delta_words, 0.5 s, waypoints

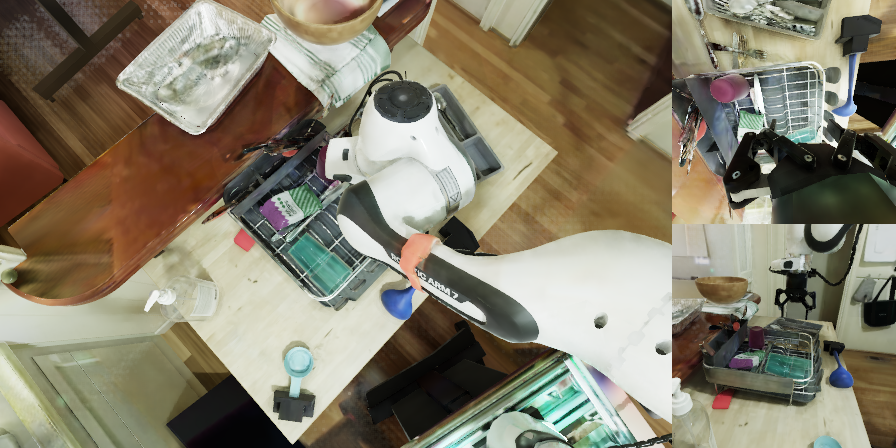R 64 690 228, -3 100 -4, 62 -1 -78, 84. Camera 915, 0 97 26, 100 0 0

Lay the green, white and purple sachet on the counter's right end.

R left 130 down 17 away 27 tipaway 7 cw 4 tipleft 4 close 1
